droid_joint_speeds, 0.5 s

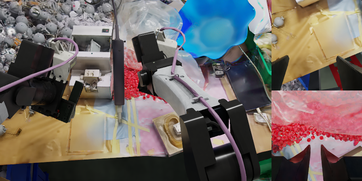R joints 27 105 72 -27 15 30, 387 -59 66, 55 0 -84, -11 -99 -7, 19. L joints -12 67 52 -46 1 2, 252 174 130, 48 -11 -87, -24 -97 -1, 87. Camera -64 -85 813, 50 8 -86, 16 -99 0

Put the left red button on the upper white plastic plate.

[0.07, 0.10, 0.04, 0.01, 0.00, 0.02, 0.80, 0.14, 0.04, 0.10, -0.16, 0.01, 0.01, 0.00]
